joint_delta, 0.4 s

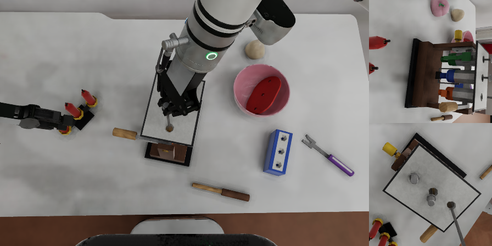R joints 89 85 -122 -63 103 93 123, 308 17 325, -17 29 -94, -87 -50 0, 12. L joints -30 -76 109 34 -125 -98 28, 305 226 229, -2 -84 -54, -1 -54 84, 39. Camera 149 3 782, 27 -3 -96, -1 -100 3

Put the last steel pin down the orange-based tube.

R457527480488475460484488 L500500500500500500500499
